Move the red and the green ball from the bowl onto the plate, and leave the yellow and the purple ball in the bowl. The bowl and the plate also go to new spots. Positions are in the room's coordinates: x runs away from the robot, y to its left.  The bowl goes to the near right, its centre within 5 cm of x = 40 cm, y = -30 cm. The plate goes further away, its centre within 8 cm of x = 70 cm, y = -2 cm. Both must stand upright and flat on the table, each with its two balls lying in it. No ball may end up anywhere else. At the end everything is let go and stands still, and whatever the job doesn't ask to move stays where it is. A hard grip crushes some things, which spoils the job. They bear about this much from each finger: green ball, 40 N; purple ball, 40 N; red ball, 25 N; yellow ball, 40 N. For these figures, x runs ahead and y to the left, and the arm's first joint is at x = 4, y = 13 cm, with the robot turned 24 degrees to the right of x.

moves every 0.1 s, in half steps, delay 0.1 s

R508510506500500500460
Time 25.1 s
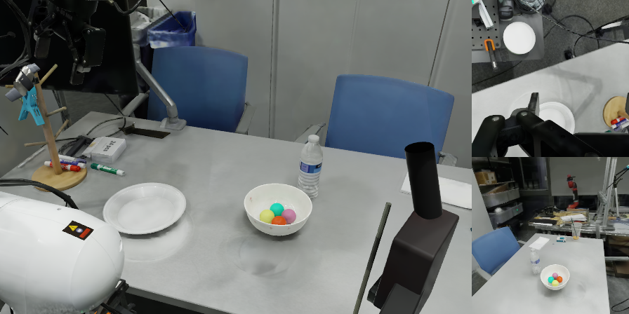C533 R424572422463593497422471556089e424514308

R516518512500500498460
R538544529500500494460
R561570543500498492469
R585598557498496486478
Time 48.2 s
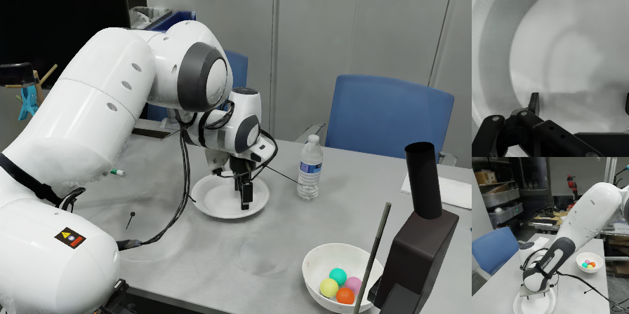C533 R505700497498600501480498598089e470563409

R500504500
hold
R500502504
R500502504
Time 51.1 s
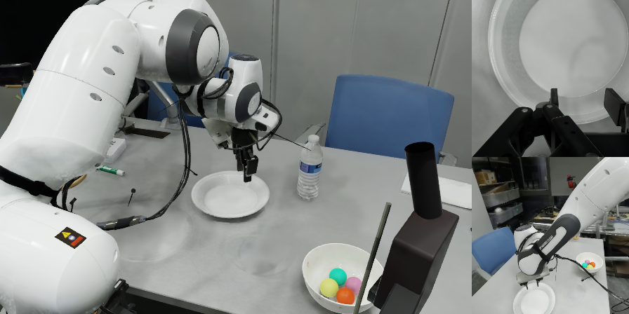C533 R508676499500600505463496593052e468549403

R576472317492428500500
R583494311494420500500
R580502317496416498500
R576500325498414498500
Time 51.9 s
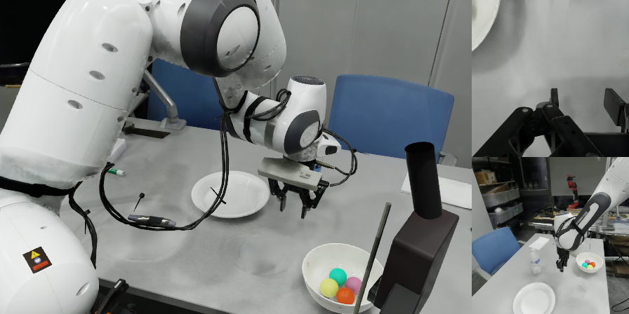C533 R538676453498600501409498542052e482536381

R576492343500424496500
R570492355500434496500
R564492367500444498500
R543488401500458498500
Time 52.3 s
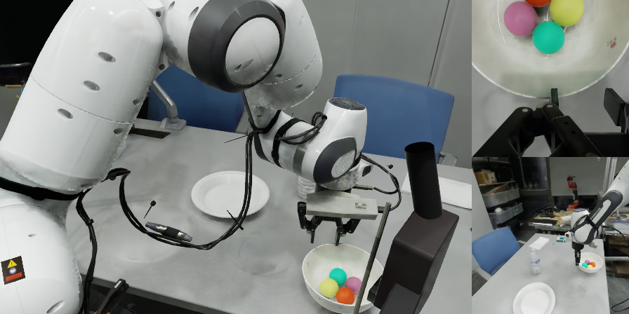C533 R553678430498600501400498509052e489534370

R527486430500470498500
R504484466500480496500
R492484488500486496500
R484484498500490498500
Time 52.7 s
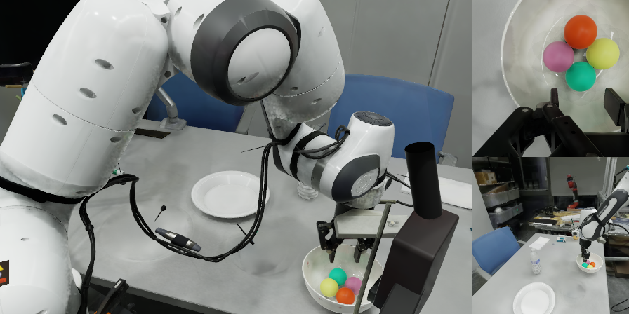C533 R560678419498600501400498497052e492534365

R484484496498492498500
R488484494498492498500
R488484490498494498500
R490484490
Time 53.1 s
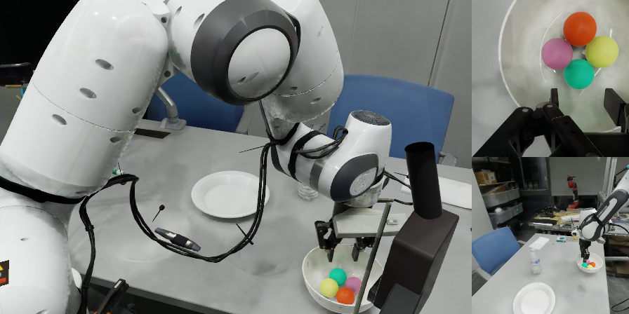C533 R559678419498600501400498494052e492534364

R492486492
R496490494
R498494498
hold
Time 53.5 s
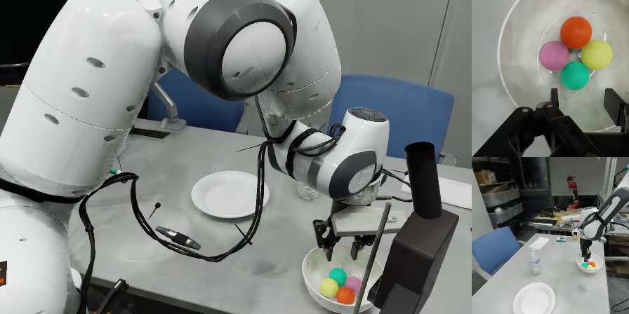C533 R558676418499600501400499493052e491532363

hold
R502504502
R502504502
R502504502
R502504502
R502504502
R502504502
R502504502
R502504502
R502504502
R502504502
R502502502
R504502502
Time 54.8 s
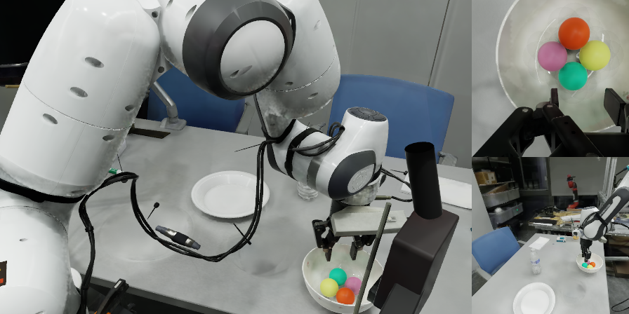C533 R557676418499600500400499493052e491532363

R504500502
R504500502
R508510506
R512520508
R512546508
R510570506
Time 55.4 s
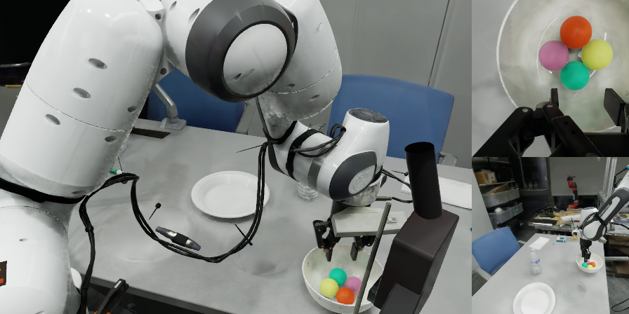C533 R558678419499600501400499493052e492533363

R508580504
R506578502
R506560504
R508542504
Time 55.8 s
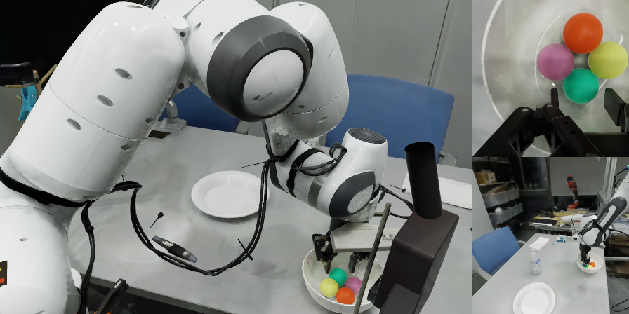C533 R558688419498600501400498494052e496539365

R502522500
R496508496
R496500494
R496498494
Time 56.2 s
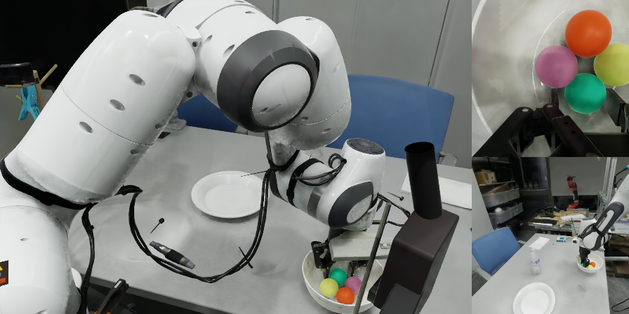C533 R558692419498600502400498494052e498543367

R496498494
R496498494
R496498494
R496498494
R494498496
R494496496
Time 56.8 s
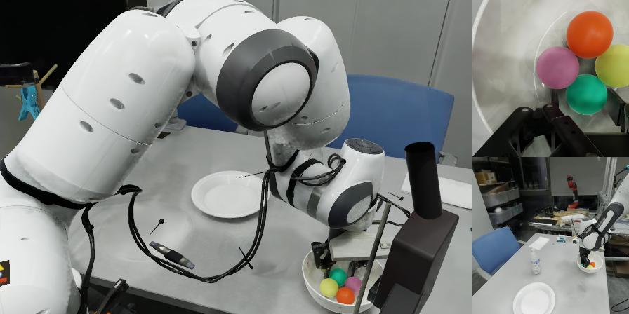C533 R559693419498600501400498493052e498543367

R494496496
R496494496
R498494496
R500492498
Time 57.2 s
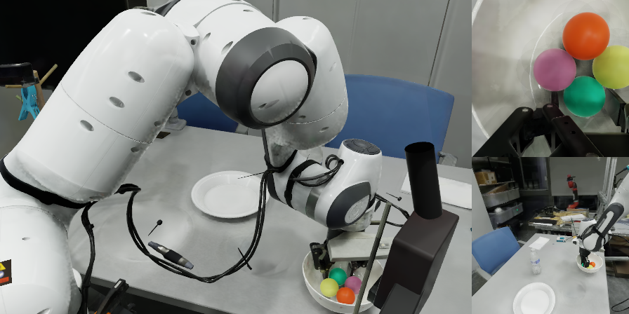C533 R558693419499600501400499493052e498542368

R500494498
R500496498
hold
hold
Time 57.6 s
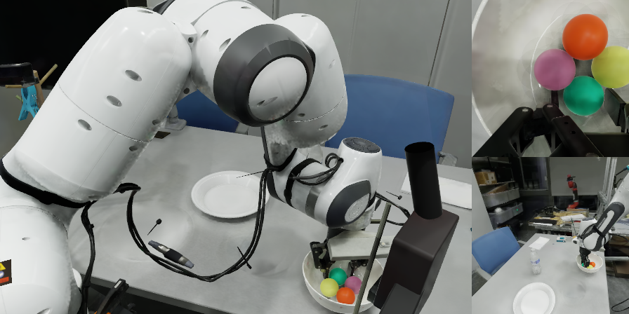C533 R558692418499600501400499493052e497542367

hold
R500502500500500500487
R500502500500500500487
R500502500500500500490
